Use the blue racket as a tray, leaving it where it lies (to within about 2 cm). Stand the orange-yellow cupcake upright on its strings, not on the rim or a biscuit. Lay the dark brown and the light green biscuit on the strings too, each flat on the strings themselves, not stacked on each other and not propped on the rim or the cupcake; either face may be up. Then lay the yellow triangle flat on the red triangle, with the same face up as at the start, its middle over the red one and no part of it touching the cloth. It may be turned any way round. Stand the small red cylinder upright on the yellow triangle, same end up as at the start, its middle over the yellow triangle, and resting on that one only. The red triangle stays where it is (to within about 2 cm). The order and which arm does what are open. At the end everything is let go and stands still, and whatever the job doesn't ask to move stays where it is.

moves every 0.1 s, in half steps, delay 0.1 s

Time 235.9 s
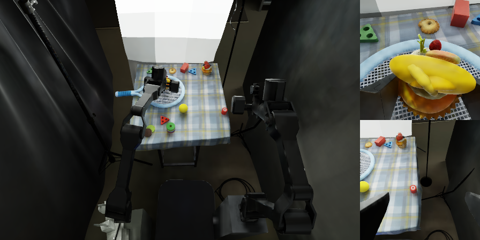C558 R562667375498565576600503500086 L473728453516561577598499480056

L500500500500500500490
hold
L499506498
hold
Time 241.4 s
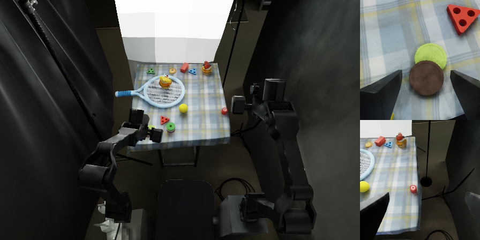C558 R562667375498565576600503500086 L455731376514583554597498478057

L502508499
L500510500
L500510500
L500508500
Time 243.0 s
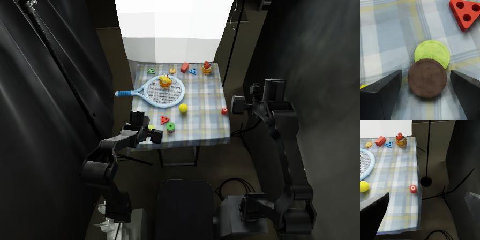C558 R562667375498565576600503500086 L455735377514582555597499478057

L499500498500500500471
L500498500500500500471
L500498500500500500484
L500498500500500500490
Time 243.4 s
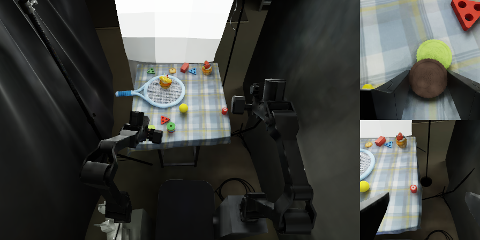C558 R562667375498565576600503500086 L454735377514582555598499478038

L501482502500500500490
L501466502500500500491
L503450525500496500490
L505442548500492500490
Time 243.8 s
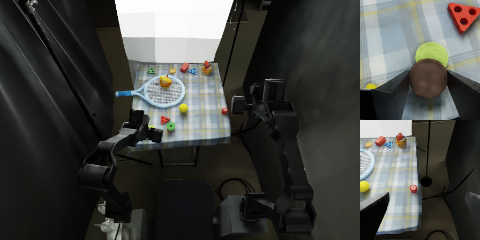C558 R562667375498565576600503500086 L455731377514583554597498478038

L503460538
L499486513
hold
hold
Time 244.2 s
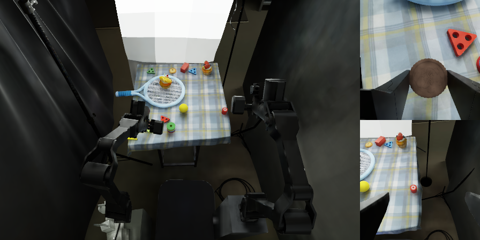C558 R562667375498565576600503500086 L455725383512583555598498481038

hold
L499498506
L503494518
L505490534
L506486550
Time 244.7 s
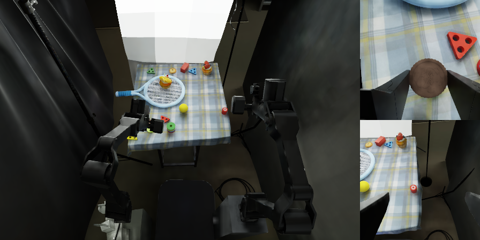C558 R562667375498565576600503500086 L456724385512583555598498481038

L507486564
L510484575500498500490
L511486581
L511488586
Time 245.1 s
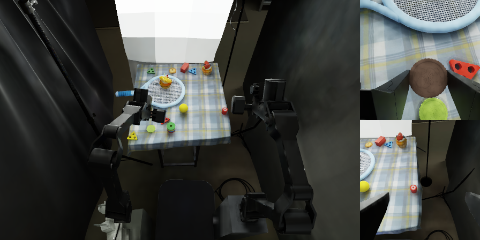C558 R562667375498565576600503500086 L458722398512583555598498481038

L510492589500496500490
L511496586
L510502582
L509506577500498500490
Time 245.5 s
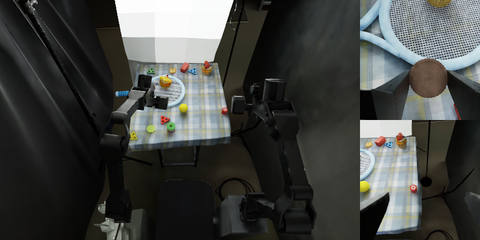C558 R562667375498565576600503500086 L460722415511583554599498483038

L508510573
L507512564500496500490
L504512554
L504512544
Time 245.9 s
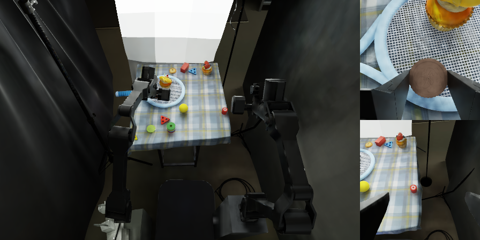C558 R562667375498565576600503500086 L461725429510583554599498484038

L505512534
L503510525
L501506514
L499502506
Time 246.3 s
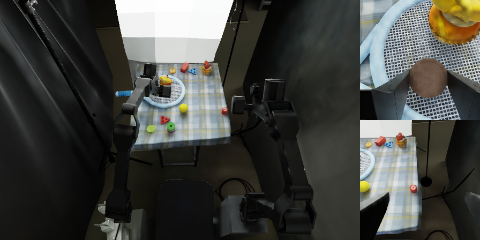C558 R562667375498565576600503500086 L462727435510584554599498485038

hold
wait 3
L500502500
L500506500
L500510500498498501490
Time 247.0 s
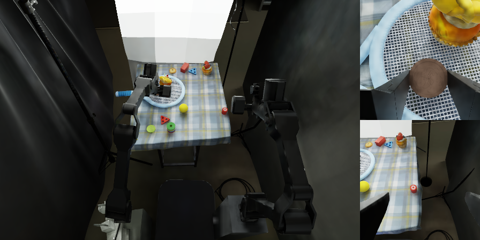C558 R562667375498565576600503500086 L462728436510584554599498485038

L500508500
L498506501
L500506500
L500510500
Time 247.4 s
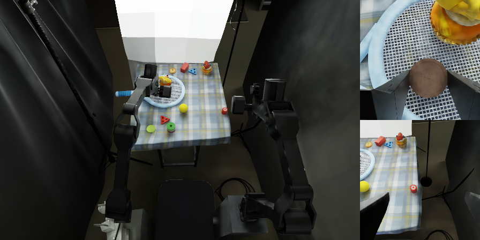C558 R562667375498565576600503500086 L462729436509584554599499486038

L500508500
L499508498
L499510498
L500508500
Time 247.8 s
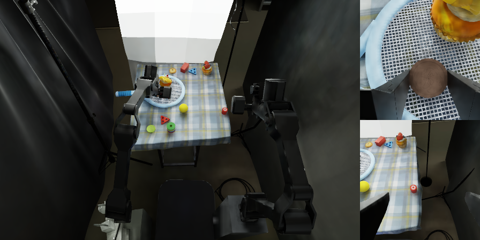C558 R562667375498565576600503500086 L462731435509584554599499486038

hold
L500506500
L500510500
L500510500
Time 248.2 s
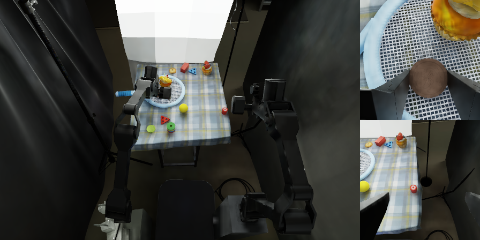C558 R562667375498565576600503500086 L462732436509584554599499486038

L500500500
L500500500
hold
hold
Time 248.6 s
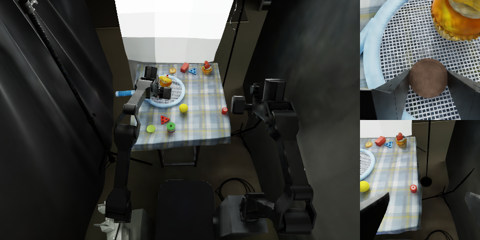C558 R562667375498565576600503500086 L462732436509584554599499486038

L500500500
L500496500
L500496500
hold
hold
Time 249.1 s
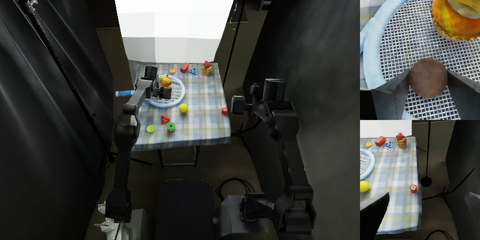C558 R562667375498565576600503500086 L462732436509584554599499486038

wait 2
L500498500500500500520
L500498500500500500520
L500500500500500500514
hold
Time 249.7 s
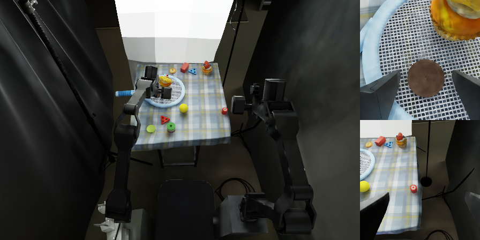C558 R562667375498565576600503500086 L462732436509584554599499486059

hold
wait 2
L500484500
L500468500
L498452477500504500500
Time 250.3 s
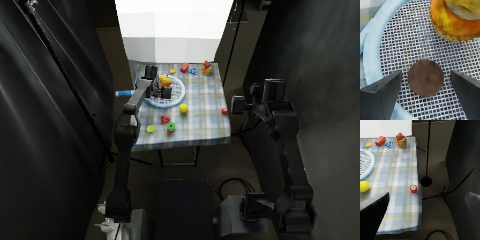C558 R562667375498565576600503500086 L462730435509584553599499486057

L496440454500506500500
L494466465
L499488488
hold
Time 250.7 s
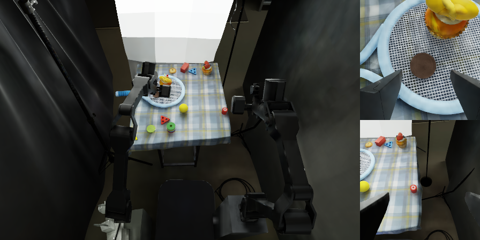C558 R562667375498565576600503500086 L462721430510584554599499484057

hold
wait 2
L499502498
L499502491
L499502481
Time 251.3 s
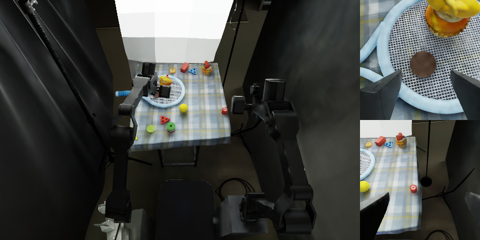C558 R562667375498565576600503500086 L461722429510584553599499484057

L499500471
L497502462500502500500
L495504452
L496506444
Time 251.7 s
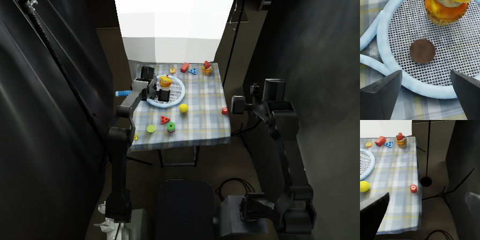C558 R562667375498565576600503500086 L461722423510584553599499483057

L495510435500502500500
L494512430
L492516424500502500500
L493518421
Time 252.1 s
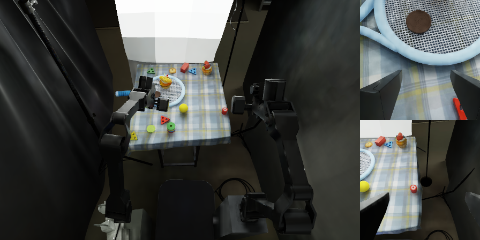C558 R562667375498565576600503500086 L460724410511584552598499482057

L491520420502502499500
L491520423
L490520428500502500500
L491520437
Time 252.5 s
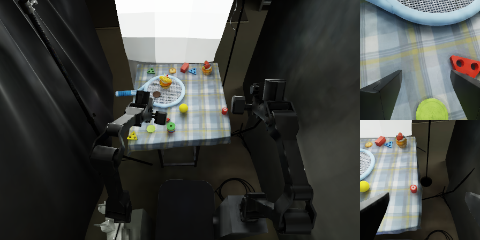C558 R562667375498565576600503500086 L458728394512584553598498481057

L493516446
L495512459
L498506477
L500502490
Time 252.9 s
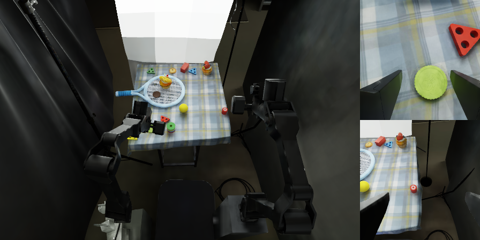C558 R562667375498565576600503500086 L457730384512584552598498480057

hold
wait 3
L501502502
L503504500
L506508498
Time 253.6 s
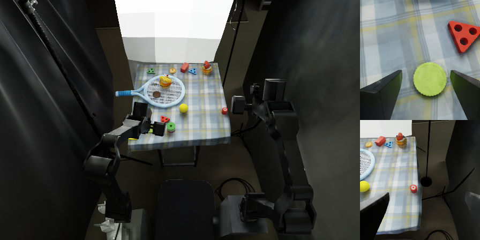C558 R562667375498565576600503500086 L457730383512584553598498480057

L505510496
L503508498501502502500
L503506500
L502510499
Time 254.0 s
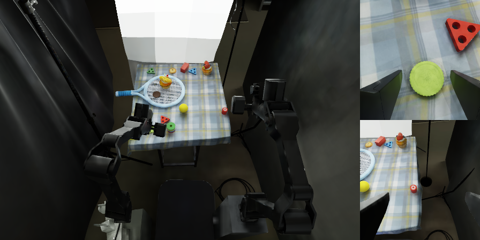C558 R562667375498565576600503500086 L458732383512584553598498479057

L502510499
L500510497
L502510499
L502510499
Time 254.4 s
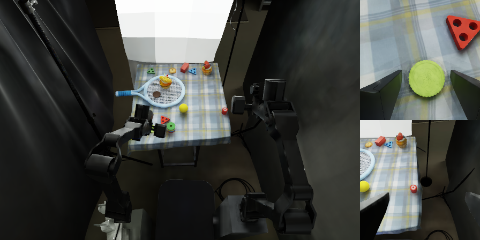C558 R562667375498565576600503500086 L458733383512584553598499479057

L500510500
L499510498
L500510500
L500500500
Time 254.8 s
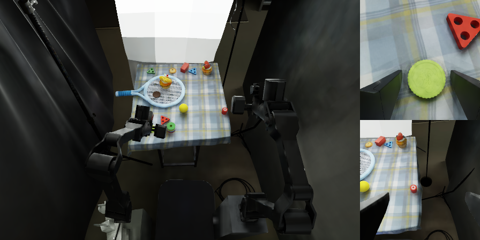C558 R562667375498565576600503500086 L458735383512583554598499479057

L500500500
hold
hold
hold
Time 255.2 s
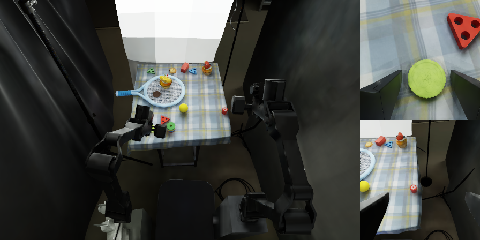C558 R562667375498565576600503500086 L458735383512584554598499479057

L500500500500500500471
L499498498500500500471
L500500497500500500484
L502500499500500500491
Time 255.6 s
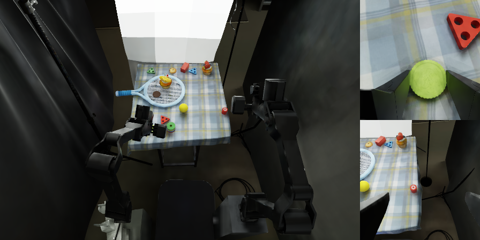C558 R562667375498565576600503500086 L458735383512583554598499479038

L500484500500500500491
L500468500500500500491
L510448525500502500490
L518440546
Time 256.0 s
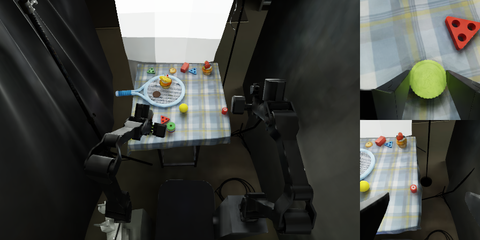C558 R562667375498565576600503500086 L458731383512584553598499479038

L513458535
L504486512
hold
hold
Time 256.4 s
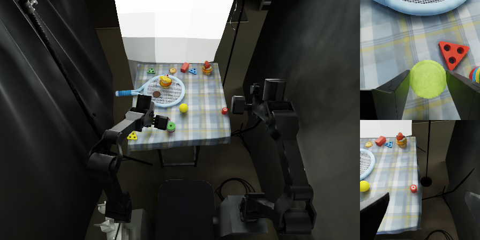C558 R562667375498565576600503500086 L461725389513584553598499478038

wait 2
L501498504
L505496516
L511492532
L514490547500502500490
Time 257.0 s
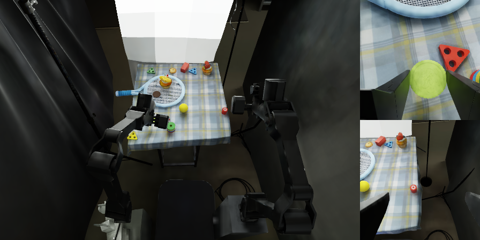C558 R562667375498565576600503500086 L461725391513584553598499478038

L518488559
L520488569
L524490574
L526494577
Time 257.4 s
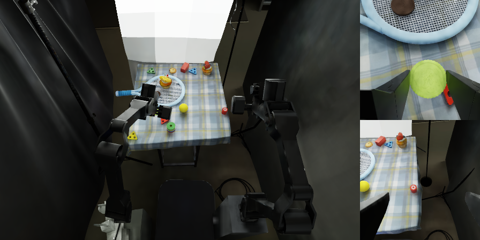C558 R562667375498565576600503500086 L465723403513584553597499477038

L529496578
L530500575
L528504569500502500490
L526508563
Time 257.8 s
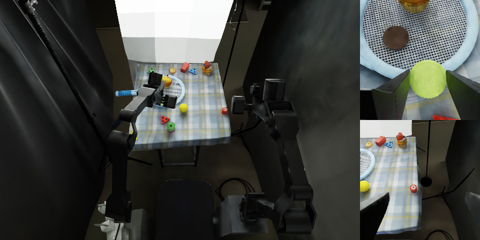C558 R562667375498565576600503500086 L471723418513584552597499477038

L525510556
L521510549
L518512539
L515512531
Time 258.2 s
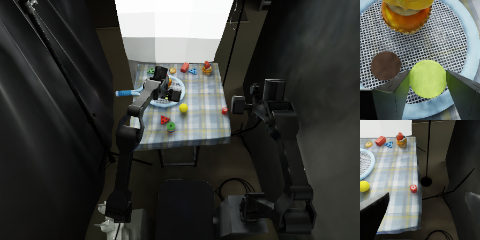C558 R562667375498565576600503500086 L476726429514584552597499476038

L511508522
L507506513
L504502505
hold
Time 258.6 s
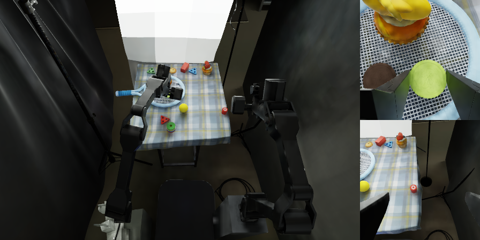C558 R562667375498565576600503500086 L477727433514584552597499476038

hold
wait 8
L498502501499502498490
L498506501
L500508500
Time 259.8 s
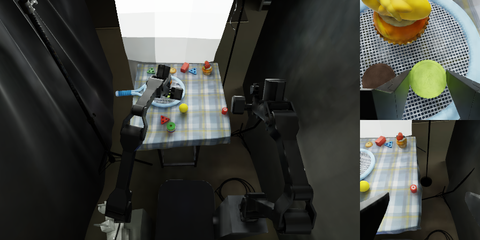C558 R562667375498565576600503500086 L477728433514584552597499476038

L499508498
L502506499
L500508500
L503508500
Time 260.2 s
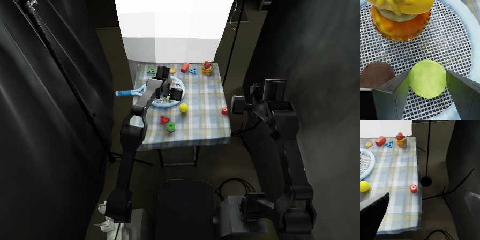C558 R562667375498565576600503500086 L477729433514585551597499476038

L500506500
L500506500
L500510500
L500510500
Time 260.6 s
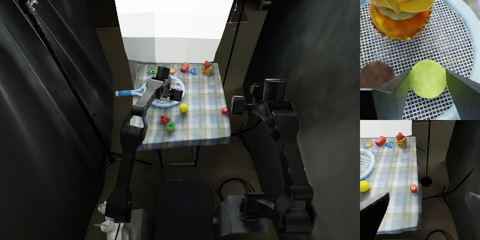C558 R562667375498565576600503500086 L477730433514584552597499476038

L500508500
L500506500
L500508500
L500510500
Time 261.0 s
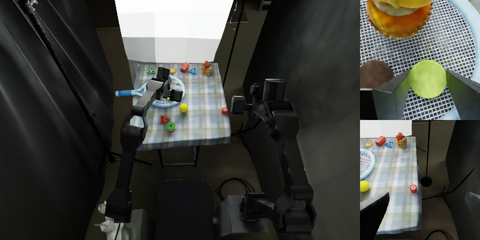C558 R562667375498565576600503500086 L477732433514584552597499476038

L500510500
L500500500
hold
hold
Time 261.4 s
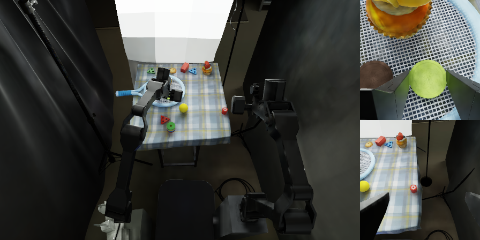C558 R562667375498565576600503500086 L477732433514584552597499476038

hold
L500500500
L503498500
hold
hold
